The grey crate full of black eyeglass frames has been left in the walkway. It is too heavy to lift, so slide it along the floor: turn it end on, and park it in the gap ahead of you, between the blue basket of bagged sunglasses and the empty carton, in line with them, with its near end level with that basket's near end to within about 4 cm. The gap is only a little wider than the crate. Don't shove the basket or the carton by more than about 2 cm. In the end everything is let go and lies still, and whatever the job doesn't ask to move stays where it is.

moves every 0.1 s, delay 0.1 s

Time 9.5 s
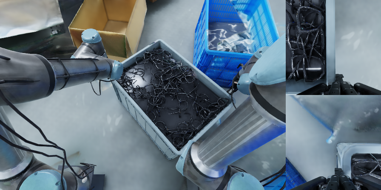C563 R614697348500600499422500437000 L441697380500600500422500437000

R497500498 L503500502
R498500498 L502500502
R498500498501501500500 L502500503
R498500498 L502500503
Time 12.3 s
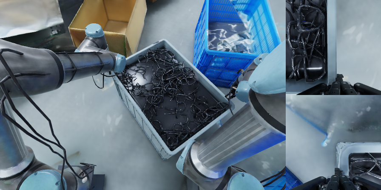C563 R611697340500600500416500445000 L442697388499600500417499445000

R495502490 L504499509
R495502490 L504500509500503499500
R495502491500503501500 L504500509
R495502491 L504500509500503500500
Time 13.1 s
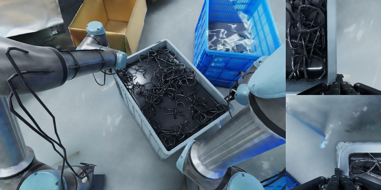C563 R610697337500600501414501449000 L443697392499600499414499448000

R495502491499502501500 L504499509501503499500
R494502491499502501500 L504499509501503499500
R494502491 L505499509
R494502491499503501500 L505499509500503499500
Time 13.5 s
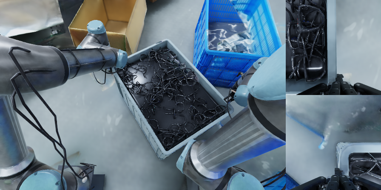C563 R609697335501600500413501450000 L444697394499600500413499450000

R494502492 L505499509
R495502492500503501500 L505500509
R495502492 L505500509500503500500
R495502492500503501500 L505500509
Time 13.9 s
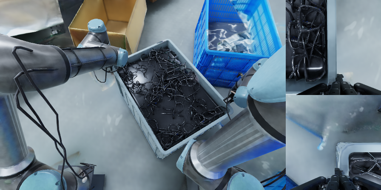C563 R608697334500600500412501452000 L444697396500600499413499452000

R495502492 L505499509501503500500
R495502492 L505499509501503500500
R495502491499502501500 L505499509501503499500
R494502491499503501500 L506499509500503499500
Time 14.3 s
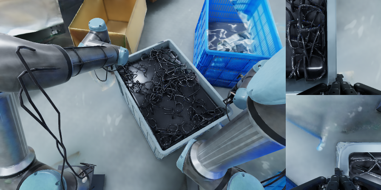C563 R608697332500600501411501454000 L445697397499600500412499453000

R494502491 L506499508
R494502492 L506499508500503499500
R494502492499503500500 L505499508
R495502492 L505500508
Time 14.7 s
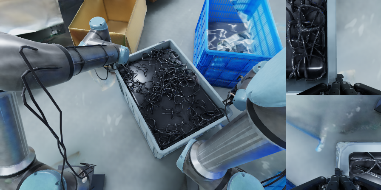C563 R607697331500600501410500455000 L445697399499600499411499455000

R500500500500500500500 L500500500500500500500
R500500500
R503500505
R503500505
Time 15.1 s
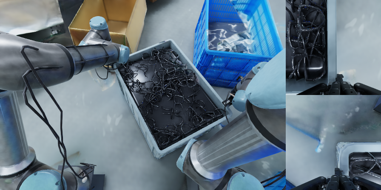C563 R607697330500600500410501456000 L446697400500600499411499455000

R502500505
R502500504
R501501502
hold
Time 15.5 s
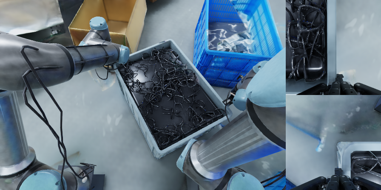C563 R607696331500600501410501456000 L445697399500600499411499455000

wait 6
R500500498
R500500496
R501500494500501500500
R501501492
R501500493 L501500501
